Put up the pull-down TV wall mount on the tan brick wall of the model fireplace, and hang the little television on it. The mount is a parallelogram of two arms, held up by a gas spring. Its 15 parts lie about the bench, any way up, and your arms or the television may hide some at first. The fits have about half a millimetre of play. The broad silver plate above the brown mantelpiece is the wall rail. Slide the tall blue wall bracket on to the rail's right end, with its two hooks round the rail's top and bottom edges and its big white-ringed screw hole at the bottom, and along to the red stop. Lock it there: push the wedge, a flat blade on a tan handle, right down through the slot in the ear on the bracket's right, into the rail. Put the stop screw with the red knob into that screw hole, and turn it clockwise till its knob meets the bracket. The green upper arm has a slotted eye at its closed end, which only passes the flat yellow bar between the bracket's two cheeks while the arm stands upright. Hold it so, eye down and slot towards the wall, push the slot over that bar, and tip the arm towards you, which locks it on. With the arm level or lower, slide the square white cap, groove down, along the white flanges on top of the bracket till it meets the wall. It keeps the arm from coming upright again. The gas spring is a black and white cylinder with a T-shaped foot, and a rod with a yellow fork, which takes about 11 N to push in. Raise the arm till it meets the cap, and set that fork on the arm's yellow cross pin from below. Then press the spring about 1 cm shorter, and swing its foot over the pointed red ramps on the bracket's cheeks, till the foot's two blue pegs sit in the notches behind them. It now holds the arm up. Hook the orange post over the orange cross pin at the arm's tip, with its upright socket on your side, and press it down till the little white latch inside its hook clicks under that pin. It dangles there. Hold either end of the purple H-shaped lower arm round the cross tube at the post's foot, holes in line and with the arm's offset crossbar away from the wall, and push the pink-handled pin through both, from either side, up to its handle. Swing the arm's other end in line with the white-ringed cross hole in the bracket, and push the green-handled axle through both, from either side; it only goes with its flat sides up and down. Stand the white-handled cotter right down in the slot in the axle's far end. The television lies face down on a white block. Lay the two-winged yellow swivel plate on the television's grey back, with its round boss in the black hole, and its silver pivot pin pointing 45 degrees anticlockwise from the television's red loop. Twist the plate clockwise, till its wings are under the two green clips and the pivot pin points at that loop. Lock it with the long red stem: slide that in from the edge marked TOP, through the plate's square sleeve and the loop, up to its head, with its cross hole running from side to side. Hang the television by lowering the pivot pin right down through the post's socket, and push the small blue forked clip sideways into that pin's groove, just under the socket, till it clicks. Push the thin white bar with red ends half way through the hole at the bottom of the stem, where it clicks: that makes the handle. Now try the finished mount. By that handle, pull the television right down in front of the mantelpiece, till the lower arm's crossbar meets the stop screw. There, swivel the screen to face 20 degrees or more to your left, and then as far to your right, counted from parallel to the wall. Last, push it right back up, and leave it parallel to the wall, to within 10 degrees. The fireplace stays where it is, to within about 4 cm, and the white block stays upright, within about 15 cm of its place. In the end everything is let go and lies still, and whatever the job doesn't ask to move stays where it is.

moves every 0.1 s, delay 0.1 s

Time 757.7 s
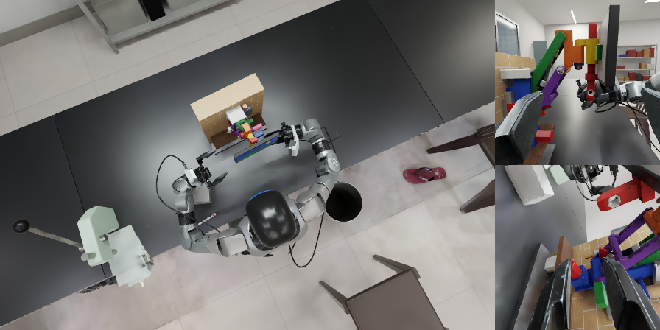C578 R513758326403510476481411540026e574757302 L475741306578457545551503414082e448768239

R468534461475506486500
R465532457473507488500
R464531456474507488500
R464530454475506487500
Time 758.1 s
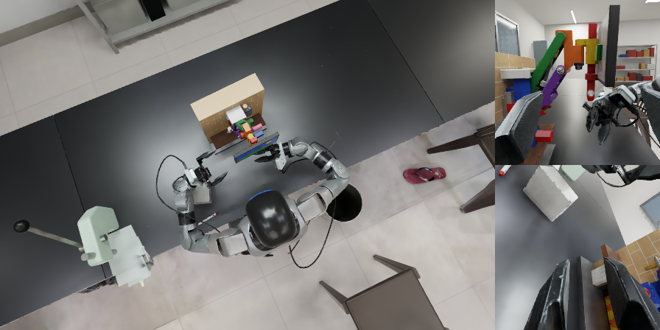C578 R503770313404520480471432567028e581758296 L475741306578457545551503414082e448768239

R463530452476505487500
R463530450478504487500
R463529450481503487500
R464527450483500486500e466520507
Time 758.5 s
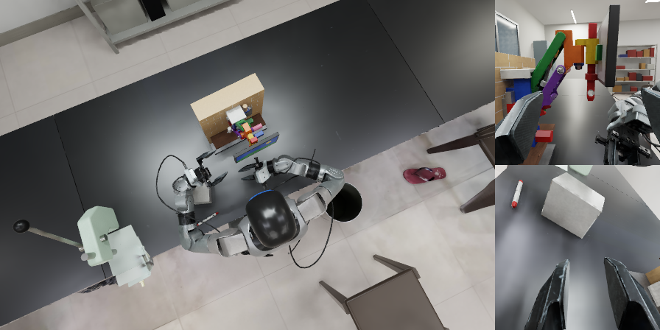C578 R489779297406528479469458585028e577763295 L475741306578457545551503414082e448768239

R465527450484498485500e459519508
R471520450485495484500
R476514449485493484500
R483508455488491485500
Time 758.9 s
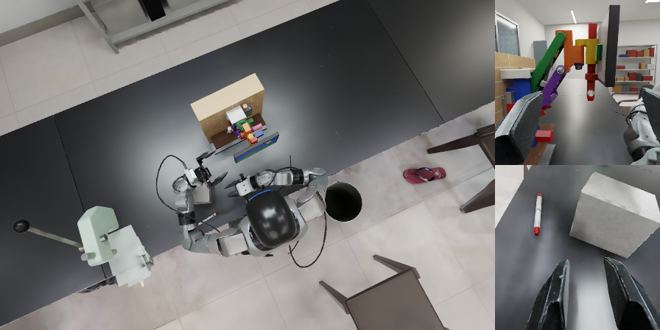C578 R476786281412538472462480590028e563770297 L475741306578457545551503414082e448768239

R487506459489491485500
R491506468492492488500
R494509474495493490500
R496508482497495494500
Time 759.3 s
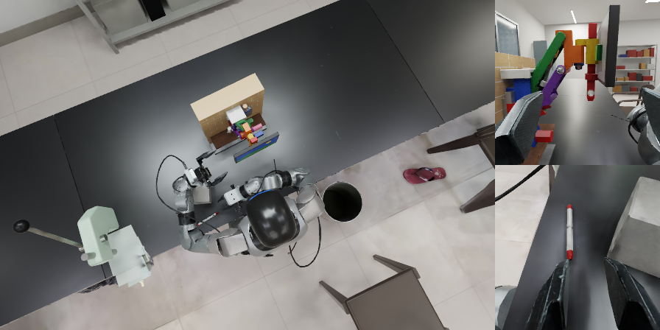C578 R471787270421547460453496588028e550772298 L475741306578457545551503414082e448768239

R497505485498496496500
R498502490499497498500
R499500492
R499499494
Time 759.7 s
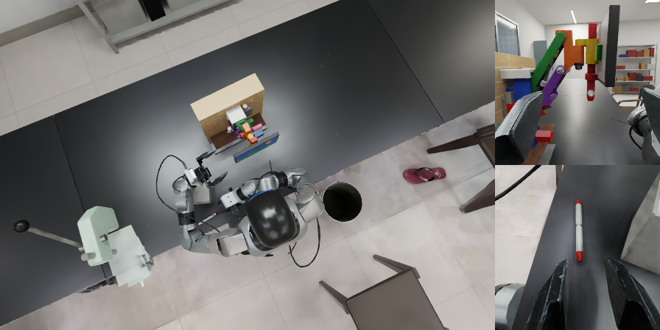C578 R470789267425550457451500587028e547772297 L475741306578457545551503414082e448768239

R499498493
R499498493
R499498493
R499498493
R500498493
R499497494
R499497494
R499497493
R499497493
R499497494
R499497494
R499497494
R499497493
R499497494
R499497494
R499497494
R499497494
R499497494
R499497494
R499497494
R499497494
R500498495
